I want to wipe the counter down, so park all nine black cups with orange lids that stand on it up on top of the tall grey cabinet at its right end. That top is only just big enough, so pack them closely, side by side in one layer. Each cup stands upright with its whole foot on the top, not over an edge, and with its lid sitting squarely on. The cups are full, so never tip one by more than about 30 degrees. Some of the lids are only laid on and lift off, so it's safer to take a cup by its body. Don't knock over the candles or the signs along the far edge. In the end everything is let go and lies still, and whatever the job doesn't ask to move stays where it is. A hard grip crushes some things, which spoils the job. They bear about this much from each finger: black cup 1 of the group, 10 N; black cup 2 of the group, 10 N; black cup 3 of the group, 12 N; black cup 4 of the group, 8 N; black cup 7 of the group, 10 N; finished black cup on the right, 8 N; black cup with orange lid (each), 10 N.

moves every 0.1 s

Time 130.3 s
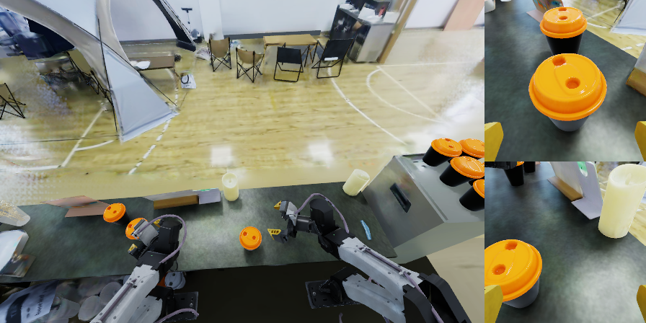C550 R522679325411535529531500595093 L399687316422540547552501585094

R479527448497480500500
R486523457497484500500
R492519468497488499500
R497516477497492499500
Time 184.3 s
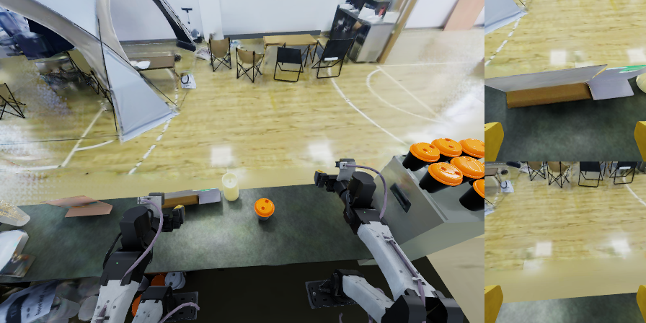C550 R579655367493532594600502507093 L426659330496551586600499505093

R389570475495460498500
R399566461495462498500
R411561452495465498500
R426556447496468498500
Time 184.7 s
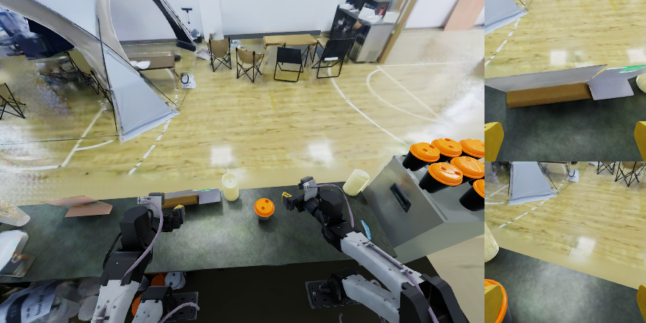C550 R545672355455533583588501547093 L426659330496551586600499505093

R440549446497472498500
R455543450497476497500
R469535458497481497500
R482527469497487497500
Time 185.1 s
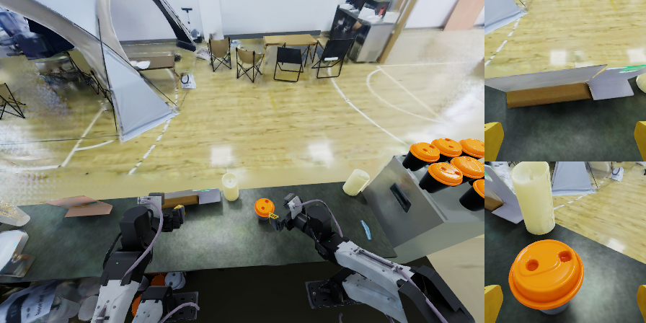C550 R531682341437534570574501567093 L426659330496551586600499505093

R492520480498492498500
R497515487499495498500
R499513490498497498500
R500514490498497498500
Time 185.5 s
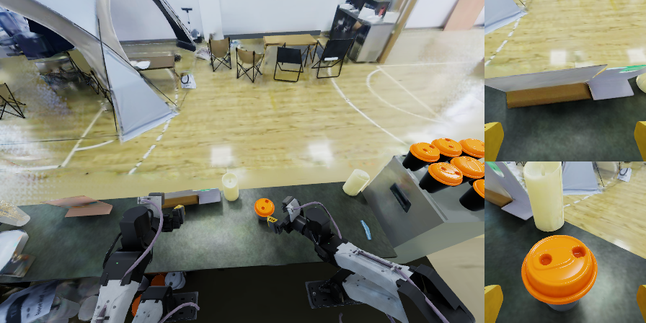C550 R529682339435534568572501569093 L426659330496551586600499505093

R500514490498497498500
R500514490498497498500
R500511492498498499500
R500505496
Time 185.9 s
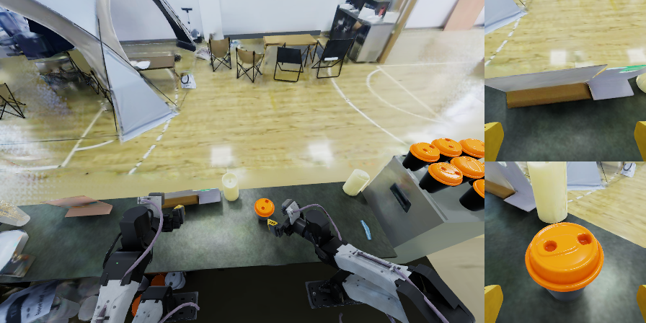C550 R530686337434536566571501570093 L426659330496551586600499505093

R500502498
hold
hold
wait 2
R497507502
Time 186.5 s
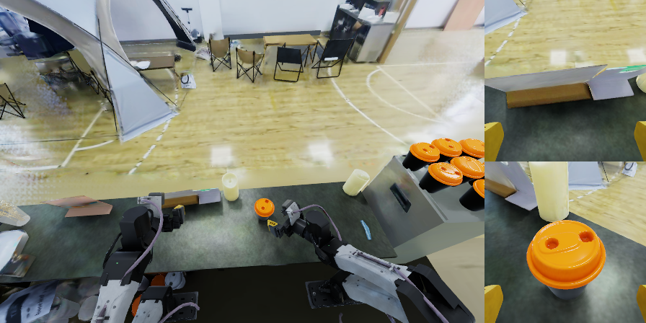C550 R529686337433535566571501571093 L426659330496551586600499505093

R495514504
R494522505
R496524505498501498500
R496520506
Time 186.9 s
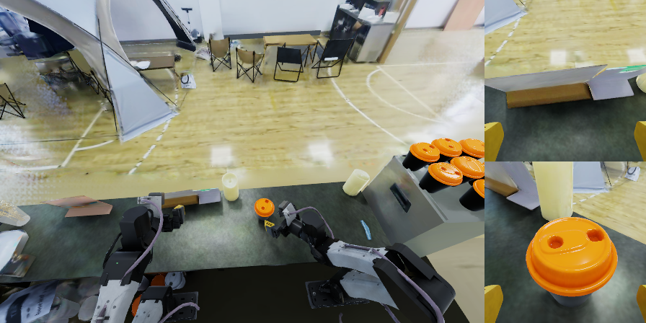C550 R526691338432534565569501572093 L426659330496551586600499505093

R497518507498502498500
R497516507498502498500
R497513508499503499500
R497510510500503499500
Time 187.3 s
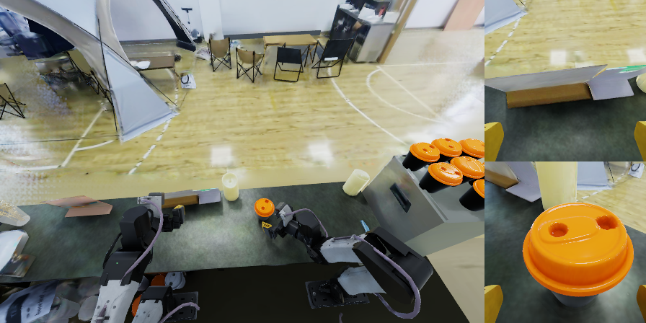C550 R524696339431535563568501573093 L426659330496551586600499505093

R497509511499503499500
R496507512500503500500
R494504514501503501500
R492504517501503501500
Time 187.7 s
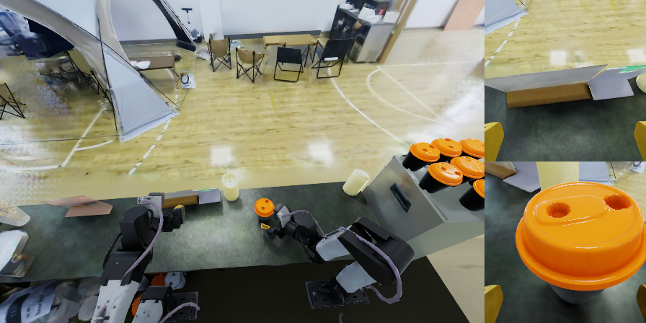C550 R523701339431538562568502573093 L426659330496551586600499505093

R491502519501504501500
R493498518502504501500
R493497517502504501500
R494497517502504501500
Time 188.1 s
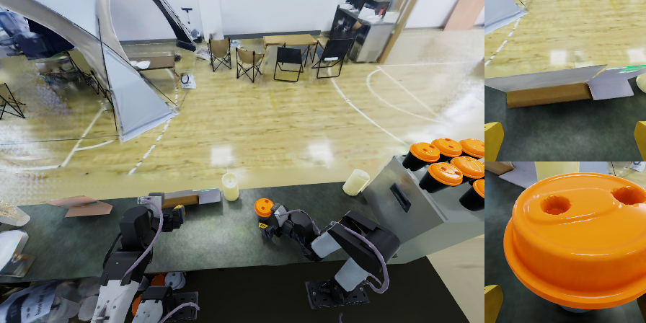C550 R521703341432538562568501573093 L426659330496551586600499505093

R493497518502503501500
R493498518502503502500
R493497517502503502500
R493498516501503501500
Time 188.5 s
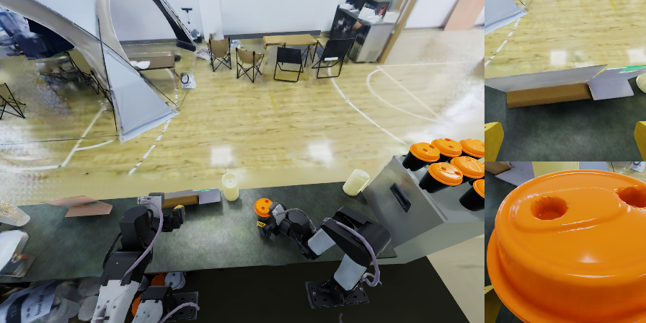C550 R520704343432538563568501573093 L426659330496551586600499505093

R495496514502503501500
R496495513502504502500
R498496511501504501500
R498495511501504501500
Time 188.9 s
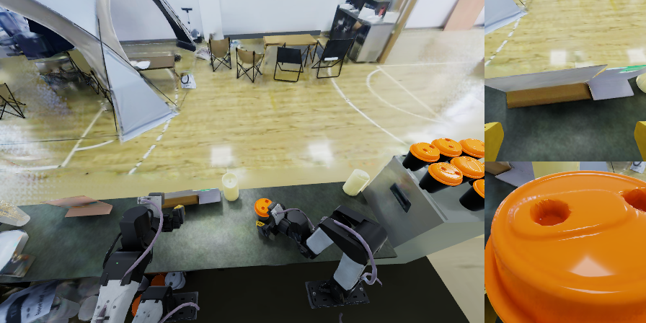C550 R519705344432538563568501573093 L426659330496551586600499505093

R498495511501503501500
R498495511501503502500
R499496509501503501500
R501499505
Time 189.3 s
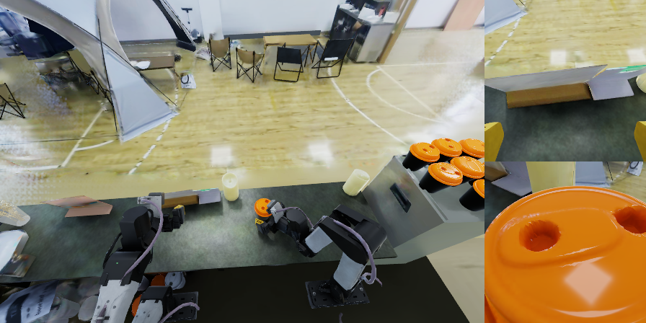C550 R518703346433536565569501572093 L426659330496551586600499505093

R501500503
hold
hold
hold
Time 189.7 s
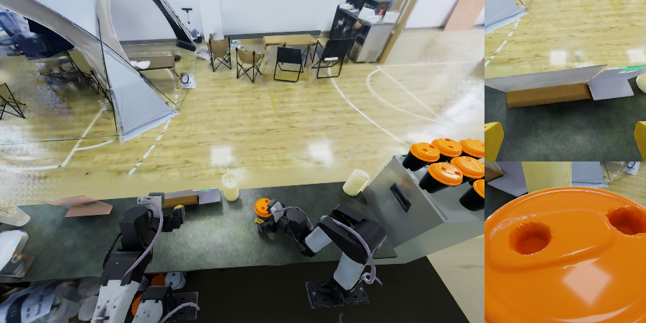C550 R518703347434536565570501571093 L426659330496551586600499505093

hold
hold
R500499500500500500471
R500499500500500500471
R500499500500500500487
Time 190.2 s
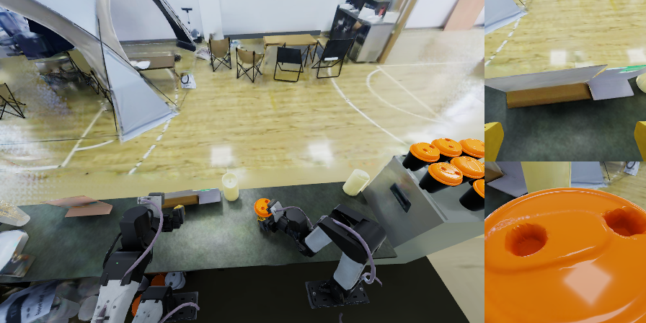C550 R518703347434536565570501571066 L426659330496551586600499505093

hold
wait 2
R500497500
R500494500
R500490500
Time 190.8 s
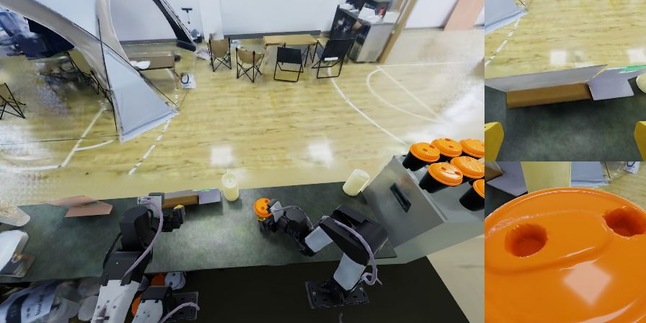C550 R518703347434538565570501571066 L426659330496551586600499505093

R500486500
R499475500
R498465502503499503500
R497453504505500504500
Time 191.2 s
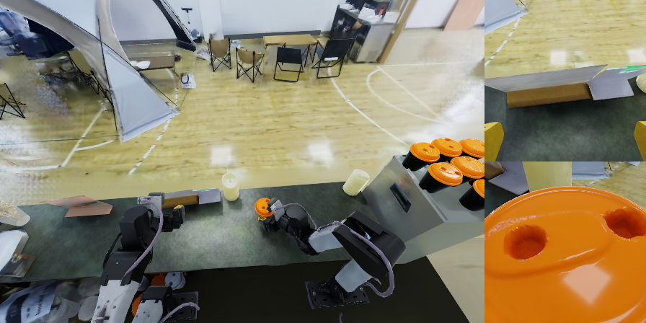C550 R519699346435541564570502571066 L426659330496551586600499505093

R496449504505500504500
R497461504505500503500
R497473504505500504500
R498488502503500502500
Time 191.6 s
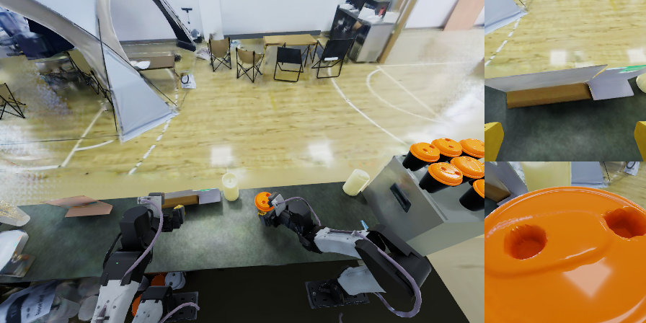C550 R518689347434538565570501571066 L426659330496551586600499505093

R499494501
R499494501
R499493501
R499494501
R499494501
R499495501
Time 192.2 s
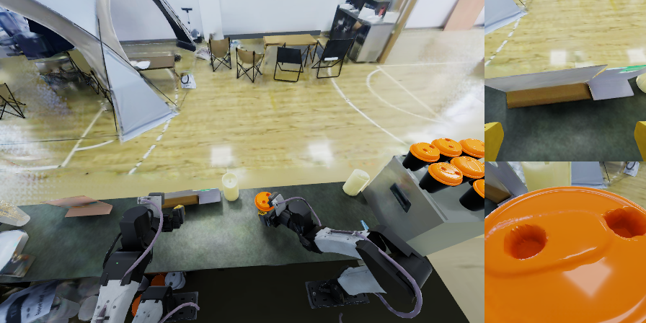C550 R518689347434537565570501571066 L426659330496551586600499505093

R499496501
R500497501
hold
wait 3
R510489498500503500500
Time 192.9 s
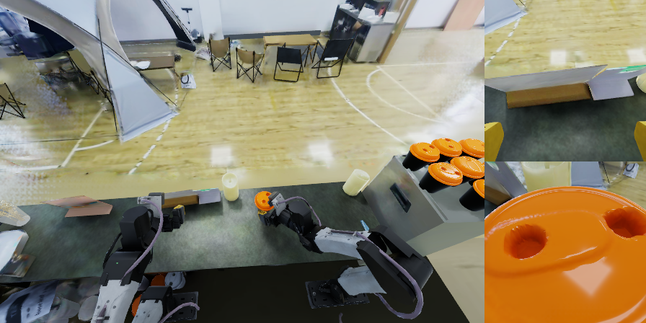C550 R518688346434537565570501571066 L426659330496551586600499505093

R520478496500507500500
R532468495501513501500
R541468496501517501500
R548472497500520501500
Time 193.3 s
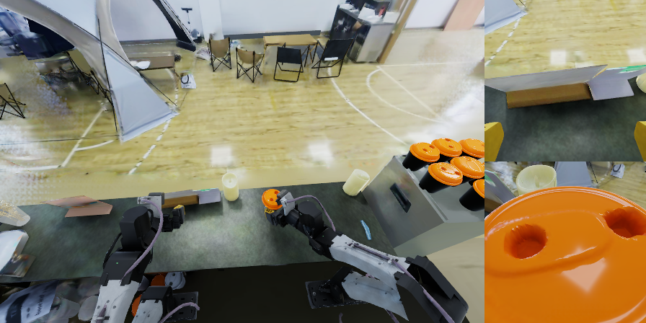C550 R527677343440536572577501564066 L426659330496551586600499505093

R551475498500522500500
R551474498500522500500
R552471498500522500500
R554466498501523501500
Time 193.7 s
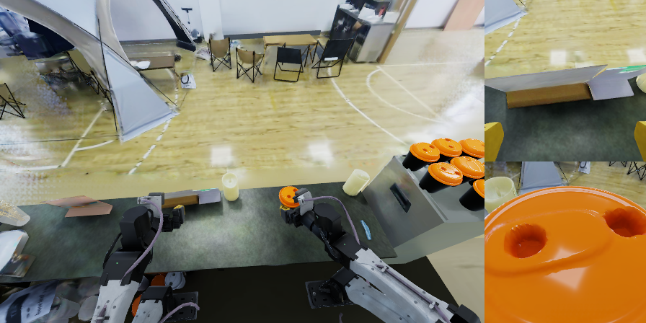C550 R543668341457538582589500546066 L426659330496551586600499505093

R556464497502524501500
R559463496502525501500
R562463494501526501500
R563462493500526500500
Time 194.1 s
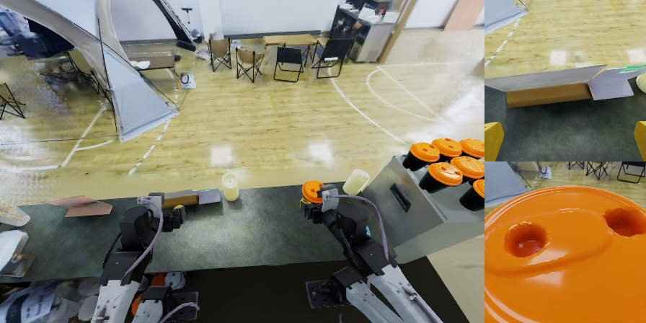C550 R562654339479535591598500522066 L426659330496551586600499505093

R562462493500526500500
R561463492500525500500
R560466489500524500500
R559465486500523500500
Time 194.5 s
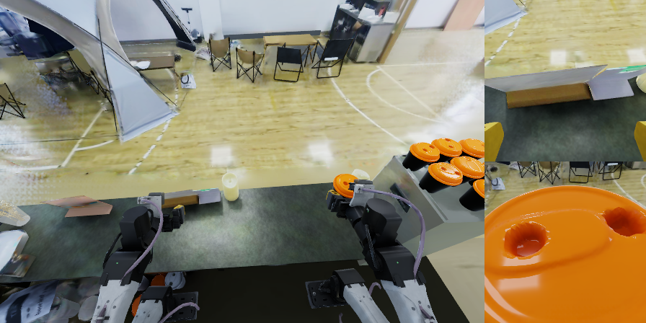C550 R584640335509534594600501490066 L426659330496551586600499505093

R555465485499521500500
R552466486498519500500
R550469488497518501500
R544480492496515501500
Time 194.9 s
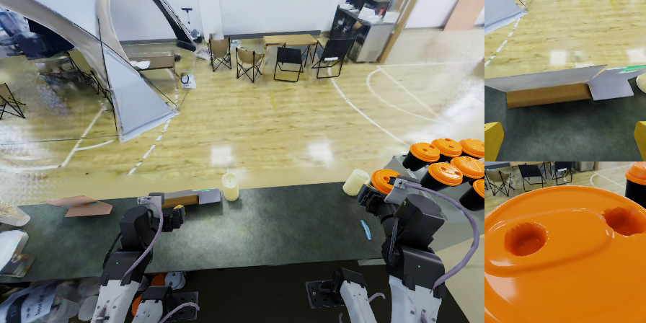C550 R604626329536532588592501461066 L426659330496551586600499505093

R538487494497511501500
R535492495496510501500
R524498499496505502500
R526502499496505502500
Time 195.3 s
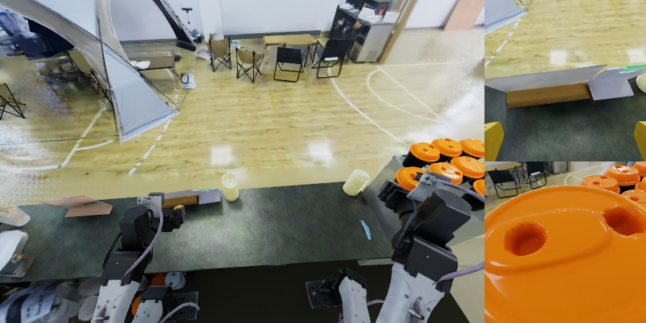C550 R616620326549532581585501448066 L426659330496551586600499505093

R532506496496507502500
R540507493497510502500
R530507498497506502500
R530506498498505501500
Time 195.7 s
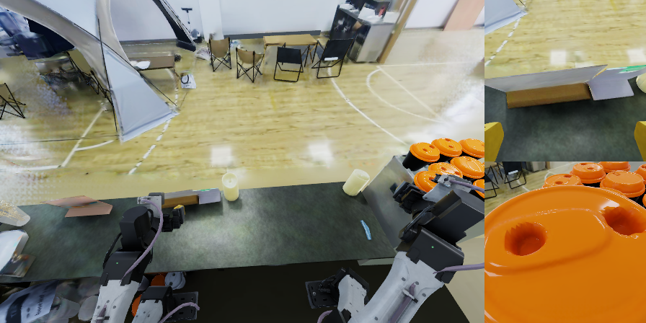C550 R627621323559534574578501437066 L426659330496551586600499505093

R534505496498506501500
R542504493498508501500
R532506497498505502500
R532510498498504502500
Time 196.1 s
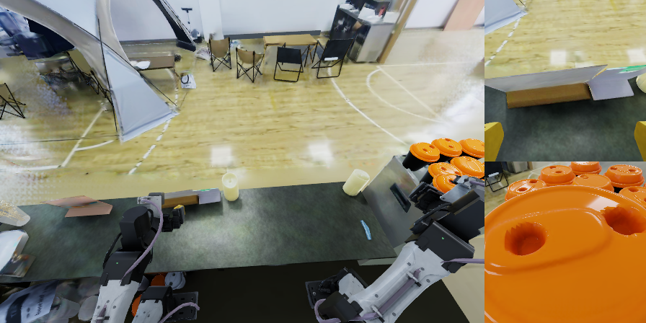C550 R639621320566534567571501429066 L426659330496551586600499505093

R535512496499504501500
R542514494499505501500
R532518497498503503500
R528528501497501504500
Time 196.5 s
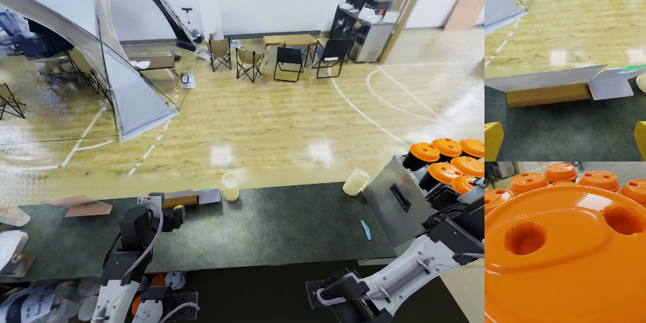C550 R650621319572532562565501424066 L426659330496551586600499505093

R528532503497500504500
R521531502497499504500
R518539503497498507500
R517539504497498506500
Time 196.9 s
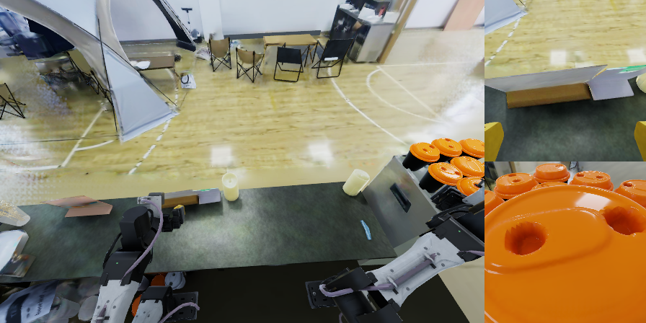C550 R657624319573531561564500423066 L426659330496551586600499505093

R513534504497498506500
R512536504497498506500
R512534503497498505500
R512535502497498506500
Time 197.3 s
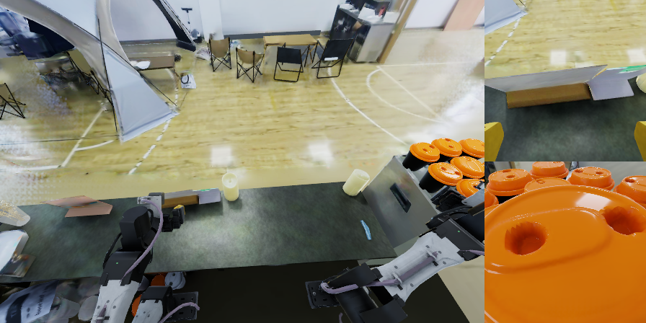C550 R660627320573530561564500424066 L426659330496551586600499505093

R510533502497498507500
R508531502497498506500
R508530502497499505500
R508532502497499505500
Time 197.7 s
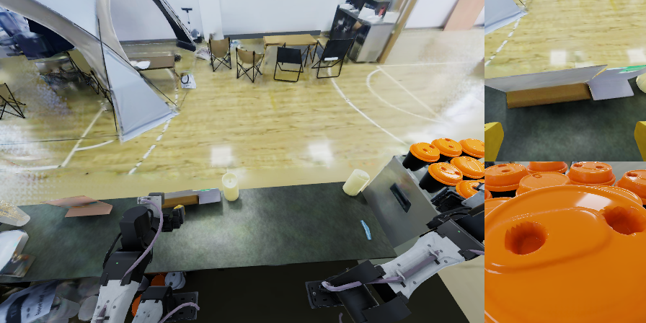C550 R661629321573531562565500424066 L426659330496551586600499505093

R509534501497499506500
R509534501497499506500
R507531501497499506500
R505528501497499506500
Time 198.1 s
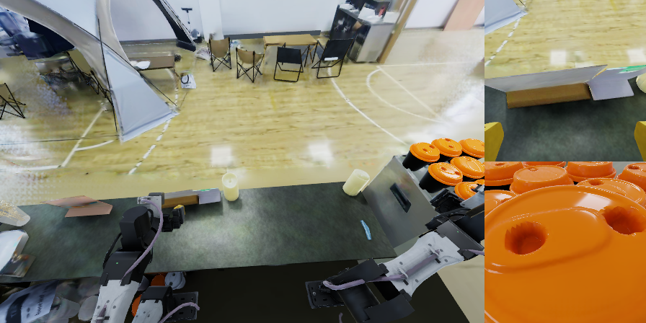C550 R663632321573531561564500424066 L426659330496551586600499505093

R504525500497498506500
R504525500497499505500
R504525500497499505500
R503525501497499505500
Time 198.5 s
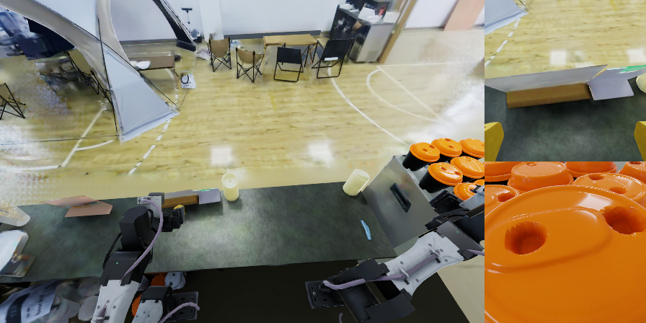C550 R663634321572533561565500424066 L426659330496551586600499505093

R503520501498499505500
R501512500499499503500
R500505500
R500502500
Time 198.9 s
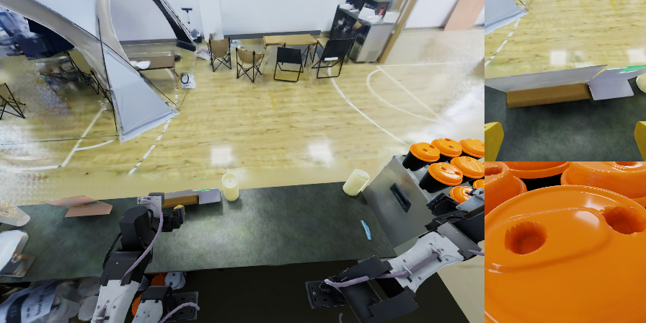C550 R664638321570536561565501424066 L426659330496551586600499505093

hold
hold
hold
R500500500500500500516
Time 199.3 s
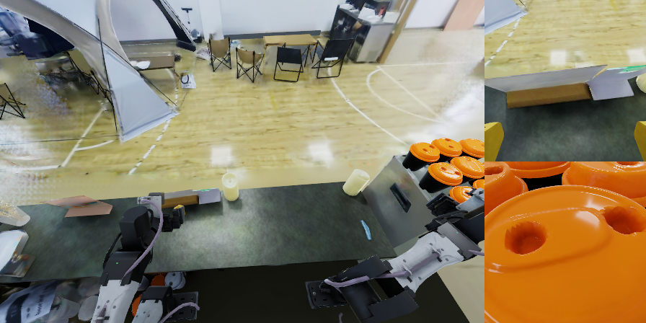C550 R663638321570536561565501424070 L426659330496551586600499505093

R500500500500500500516
R500500500500500500508
hold
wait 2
R495496496
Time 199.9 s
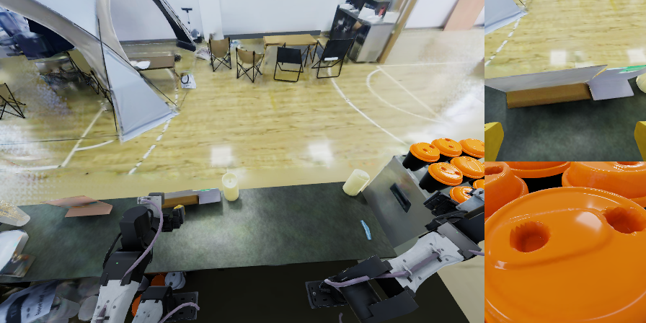C550 R663638321570536561565501424081 L426659330496551586600499505093

R491492492
R486487490
R484479490
R483474490501499496500
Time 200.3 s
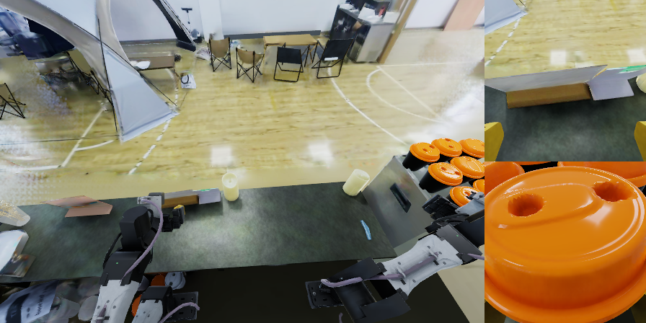C550 R660639317569540560565503424081 L426659330496551586600499505093

R484471490501499496500
R483466489502499495500
R482462489502499493500
R476459485502499493513
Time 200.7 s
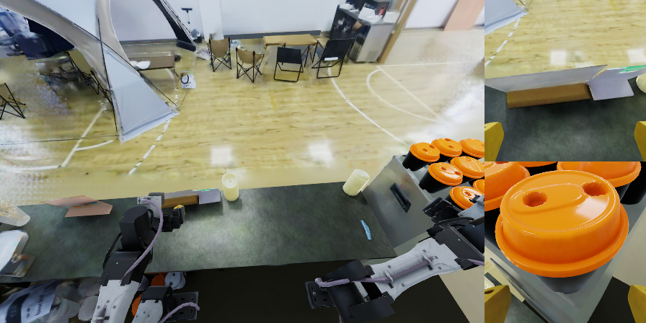C550 R656635313569541560564504423085 L426659330496551586600499505093

R471456481502499494513
R465450477502498493506
R461446476502497493500
R461448479502496492500
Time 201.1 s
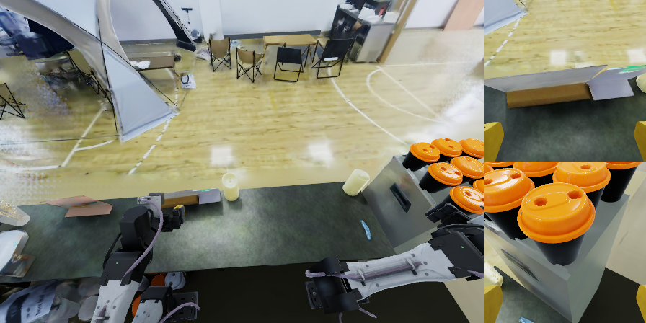C550 R646625303570541558562505421093 L426659330496551586600499505093

R464452484501495492500
R475466494501494493500
R485476502500494492500
R490484506500495494500
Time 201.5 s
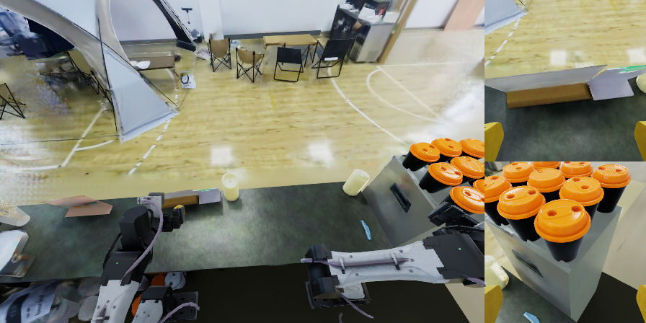C550 R640617299571537560564503423093 L426659330496551586600499505093

R492488504500497496500
R493489503500498497500
R493489502500498497500
R495490502500499497500
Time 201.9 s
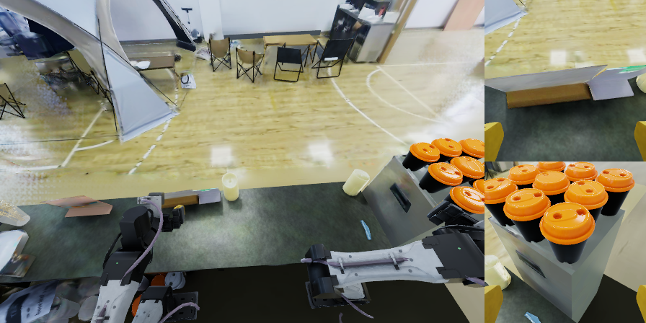C550 R639616299570536561565502424093 L426659330496551586600499505093

R497493501
R498496500
hold
hold
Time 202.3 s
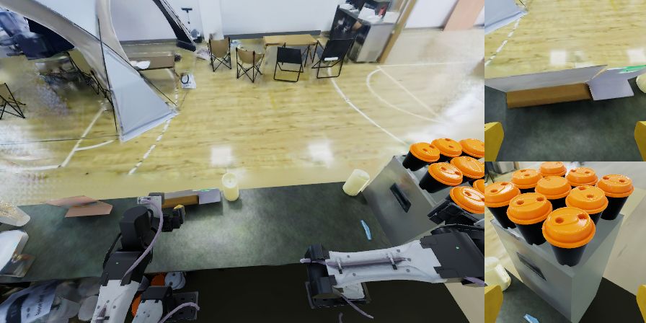C550 R638614299571535562565501424093 L426659330496551586600499505093

hold
hold
hold
hold
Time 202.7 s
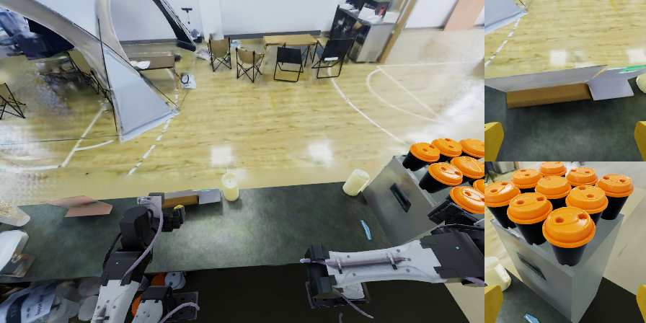C550 R638614299571535562565501424093 L426659330496551586600499505093

hold
hold
hold
hold
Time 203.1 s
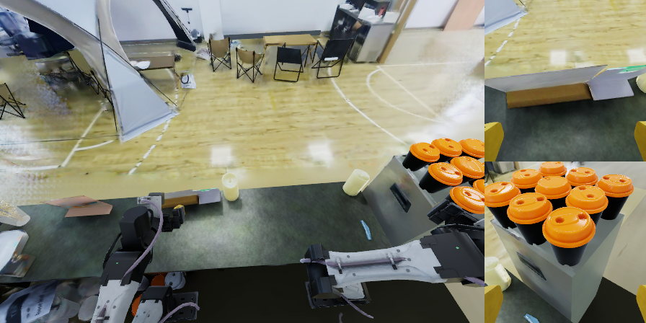C550 R638614299571535562565501424093 L426659330496551586600499505093

hold
hold
hold
hold
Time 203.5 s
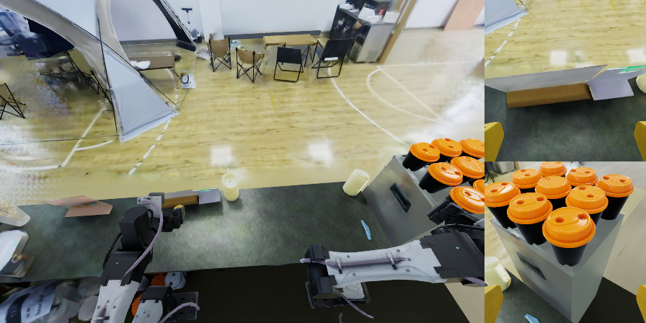C550 R638614299571535562565501424093 L426659330496551586600499505093

done
